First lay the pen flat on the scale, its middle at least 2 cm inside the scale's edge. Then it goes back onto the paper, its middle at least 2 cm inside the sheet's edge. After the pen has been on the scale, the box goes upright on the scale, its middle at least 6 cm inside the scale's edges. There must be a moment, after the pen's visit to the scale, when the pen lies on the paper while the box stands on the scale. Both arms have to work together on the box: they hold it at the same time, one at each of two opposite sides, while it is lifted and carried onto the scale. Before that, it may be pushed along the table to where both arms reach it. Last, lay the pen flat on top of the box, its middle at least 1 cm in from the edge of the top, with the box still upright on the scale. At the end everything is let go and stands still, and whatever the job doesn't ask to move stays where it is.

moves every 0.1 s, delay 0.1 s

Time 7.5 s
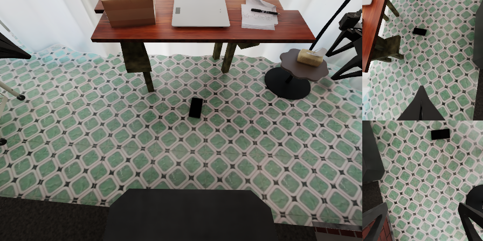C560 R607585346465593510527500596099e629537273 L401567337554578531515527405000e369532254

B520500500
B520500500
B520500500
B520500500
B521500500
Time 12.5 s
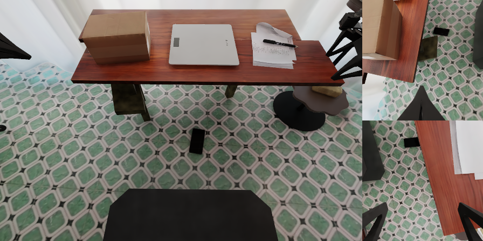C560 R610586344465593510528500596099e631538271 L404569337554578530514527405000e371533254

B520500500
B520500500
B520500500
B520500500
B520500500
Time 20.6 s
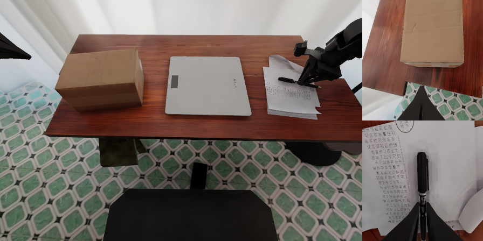C560 R601604346478598503532504595010e627543276 L405569336554578530515527405000e372533253

R467460502503499498491
R457474499503496499491e502481505
R455487498503495500491e498485508
R462494496501496498491
R474494497501497499491
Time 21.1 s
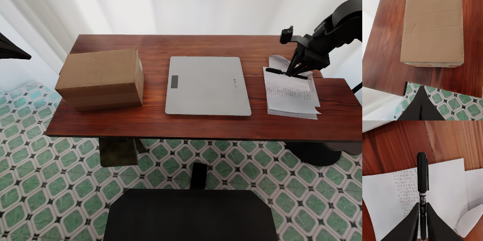C560 R585596347480598505534502594010e627538279 L405569336554578530515527405000e372533253

R469493499501497500491
R462494499e492491512
R453495498501496501491e489490516
R468493497501495500491
R468493498501496501491
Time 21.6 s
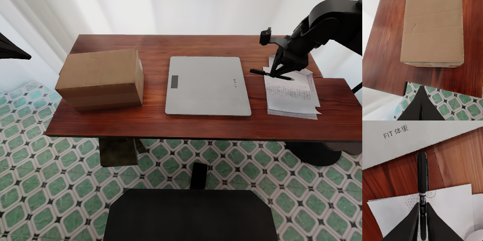C560 R571596347480598505533502595010e623536283 L405569336554578530515527405000e372533253

R466493499
R455494498501497500491e485492517
R464494496501496501491e489488514
R470493497502496500491
R467493498
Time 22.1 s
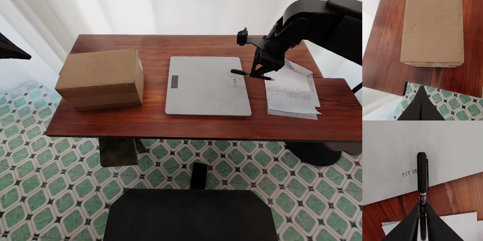C560 R557596347480598505534502594010e617536289 L405569336554578530515527405000e372533253

R457494497501497500491
R465494496501495500491e485490515
R469496496501496500491e485488514
R471494498
R464495497
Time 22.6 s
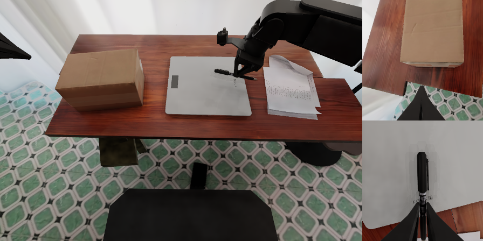C560 R544596348481598506535501594010e611535295 L405569336554578530515527405000e372533253

R469495495500496501491
R479501496
R486506498e490491508
R487508498e490491508
R488505498
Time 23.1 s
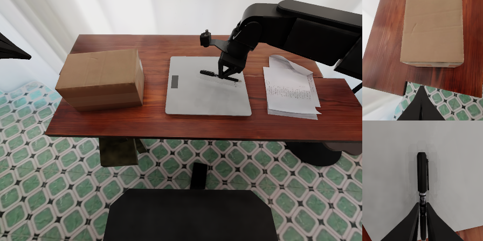C560 R532599345480598504531502595010e605536299 L405569336554578530515527405000e372533253

R491500502
R497502503
R500505503
R501507501
R500507500e497495502
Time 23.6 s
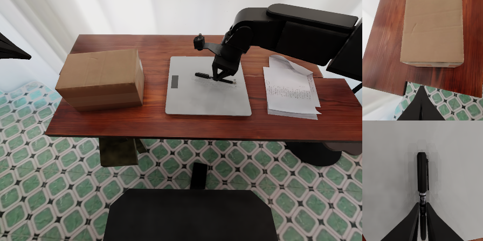C560 R529600347479598506531501595010e602535300 L405569336554578530515527405000e372533253

R500509499e497496502
R502507499
hold
hold
hold
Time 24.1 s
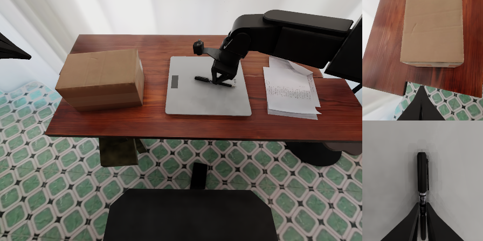C560 R529603346479598505531502595010e601535301 L405569336554578530515527405000e372533253

hold
hold
R500499501500500499525
R500499501500501500525
R504485500501500500520
R508469498
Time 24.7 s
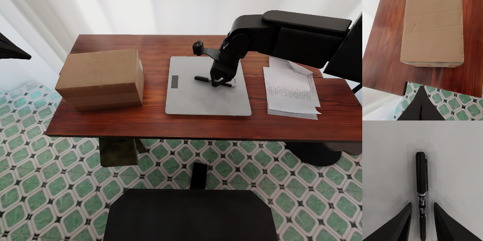C560 R529603346480598505531502595033e601534301 L405569336554578530515527405000e372533253

R505472499
R504483500
R502495497
R501497496
R501498498
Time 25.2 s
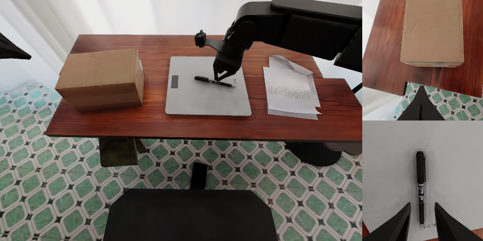C560 R531596346480598506530500595033e603531301 L405569336554578530515527405000e372533253

hold
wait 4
R498506500
R497512500
R496514500
R497517500
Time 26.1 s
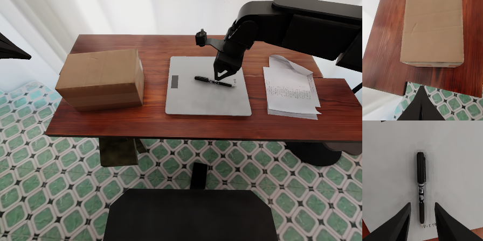C560 R530597346479598507530500595033e603532300 L405569336554578530515527405000e372533253

R498512501
R497512502
R496513501
R495515500
R496516500
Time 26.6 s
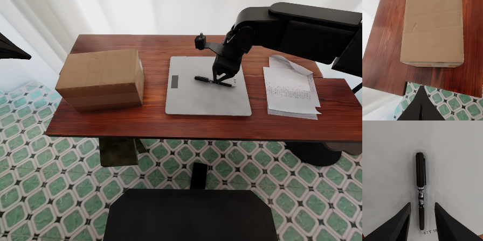C560 R530600346479597507531500595033e603533300 L405569336554578530515527405000e372533253

R497514500
R498511500
R498508501
R498508501
R498507501
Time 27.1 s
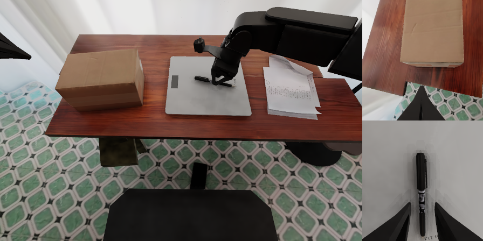C560 R529602347479598507531500595033e602534301 L405569336554578530515527405000e372533253

R498506499
R500504500
hold
hold
hold
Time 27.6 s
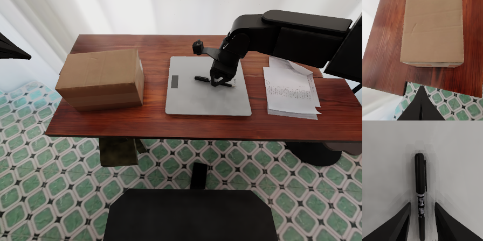C560 R529603346480598506531500595033e601535301 L405569336554578530515527405000e372533253

hold
hold
R500500500500500500467
R500500500499500500467
R500500500500500500481
R500500500500500500491
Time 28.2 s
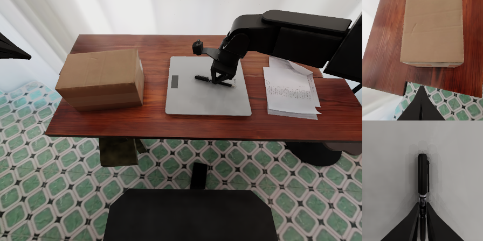C560 R529603346480598506531500595010e601535301 L405569336554578530515527405000e372533253

R500500499500500500491
R500499499500500500491
R504486499
R508473500
R520473501
R534475506
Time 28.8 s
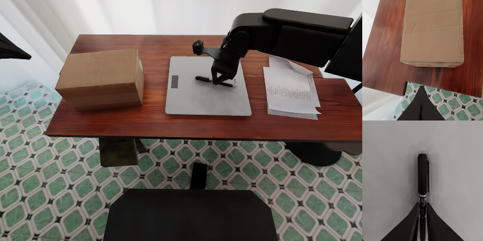C560 R531600345481598504529502596010e603534300 L405569336554578530515527405000e372533253

R540482506
R539487505
R537488505
R540490506
R543490507
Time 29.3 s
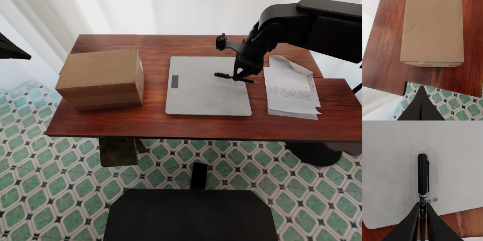C560 R548598344480598503528503596010e613530294 L405569336554578530515527405000e372533253

R545490509502503500491
R546490510502503500491
R531491510502503500491
R532491510502503500491
R535491508
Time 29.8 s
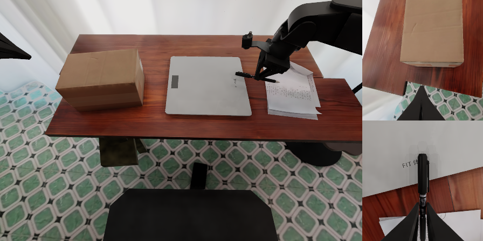C560 R563598345479598502527504596010e620527288 L405569336554578530515527405000e372533253

R546490509503503499491
R550490510503504499491
R546490509502503500491
R545491510502504500491
R546494510503504499491
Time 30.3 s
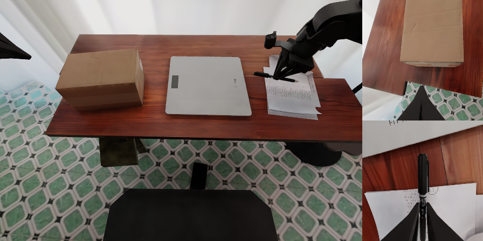C560 R581598346479598502527504596010e625526284 L405569336554578530515527405000e372533253

R546496508503504499491
R540497507502504500491e508503491
R526496506501503500491e505503494
R516505504501503501491
R512513500
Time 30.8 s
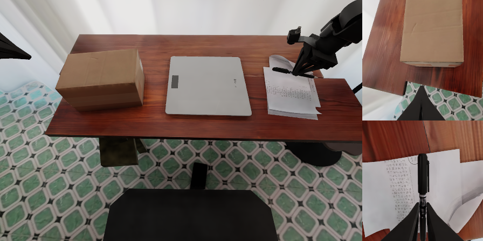C560 R594598349480598506529500596010e627526281 L405569336554578530515527405000e372533253

R512516499
R510510501
R507505503
R503504502
R500505502
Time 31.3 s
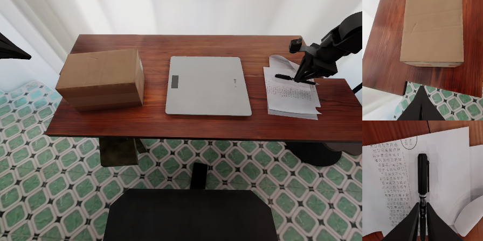C560 R599604348480598505530501595010e627529281 L405569336554578530515527405000e372533253

R499506502
R499506502
R500506502
R500503502
R500500502
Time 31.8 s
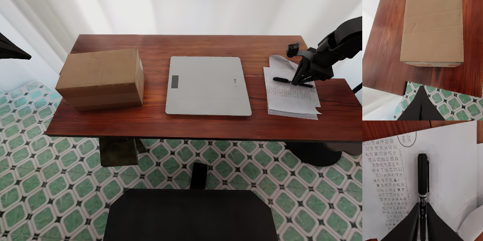C560 R598607348480598505530501595010e626530281 L405569336554578530515527405000e372533253

R500499502
R500499502
R500499502
R500499502
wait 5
R500500500500500500525
R500499500500500500525
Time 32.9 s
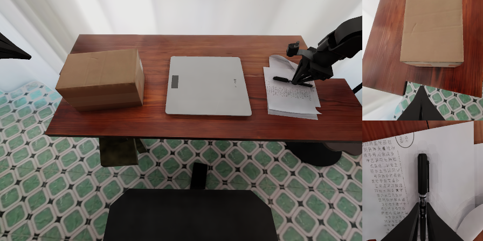C560 R598607348480598506530501595013e626530281 L405569336554578530515527405000e372533253

R499485500500500500521 L500502500
R497469500 L500504500e499494500
R498470501 L499505500e499491499
R489467502503498501500 L498505497499502502500
R481472497502498501500 L495498501
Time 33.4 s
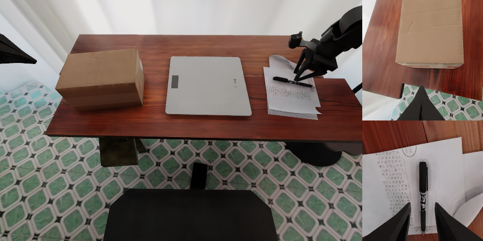C560 R596599349479598505532502595034e627527281 L405573335554579528514525404000e372532253

R476471495503496501500 L497498502
R469477496504494503500 L498501502e498490499
R466486495504494503500 L501505501e498487500
R462492494503494504500 L495506497499501503500
R472494494502494503500 L494496500
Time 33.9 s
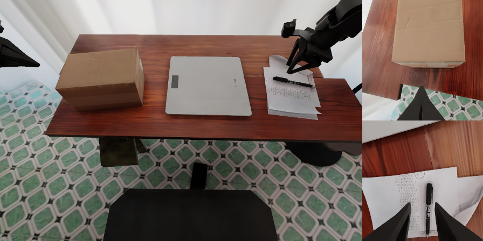C560 R583591348476597508527498596034e627525281 L405575336555579528513525404000e372530254

R470494496503494504500 L496497501
R463496496503494504500 L497499501e498488499
R455498494503492504500 L496501501e498486499
R466499493502493503500e495511505 L495501497
R469499493502494503500e495512504 L495500499
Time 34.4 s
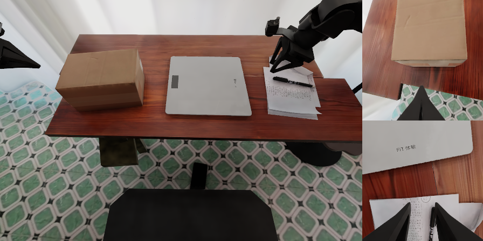C560 R568590348469595511520495598034e625527283 L404576336555578528513525404000e372528253

R467498495503495504500 L497500500501501501500
R457498493503493505500 L495503500
R466497493502493503500 L498501500e499489500
R470498493502494503500 L498502500e499487501
R467498495503495504500 L496501498
